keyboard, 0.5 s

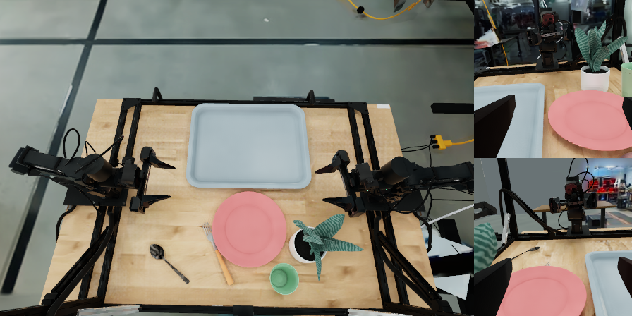R 246 721 234, -99 -1 -10, -10 7 99, 80. L -191 726 245, 100 3 -7, -7 7 -99, 80. Camera 925, 0 91 40, 100 0 0

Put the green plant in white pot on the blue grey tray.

R> a23 r21 s9 k9 q4 l28
